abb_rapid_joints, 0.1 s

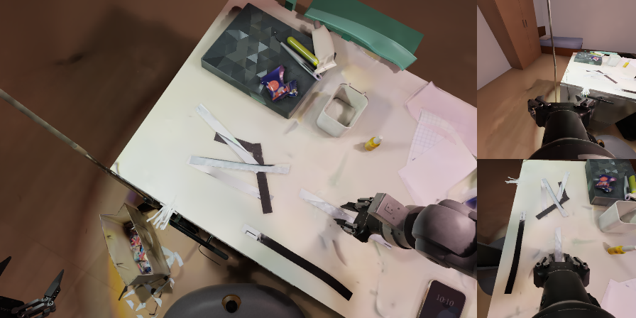R joints 40 30 -126 109 70 -18 -5, 373 -267 13, 22 30 -93, 83 -56 1, 32. L joints 130 -70 -73 -135 -28 31 30, 297 343 155, 77 -21 -60, -27 -96 -1, 102. Camera 303 -30 890, 23 -1 -97, -5 -100 0
T_ROB_R: MoveAbsJ [39.8,30.3,-125.7,108.6,70.5,-17.5,-5.0], vmax, fine, tool0;
T_ROB_R: g_MoveTo 31.5;
T_ROB_L: MoveAbsJ [129.8,-70.5,-73.3,-135.4,-27.6,30.5,29.9], vmax, fine, tool0;
T_ROB_L: g_MoveTo 101.8;

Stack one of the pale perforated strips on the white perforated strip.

T_ROB_R: MoveAbsJ [41.9,30.8,-124.9,110.2,72.1,-19.9,-5.2], vmax, fine, tool0;
T_ROB_R: g_MoveTo 31.4;
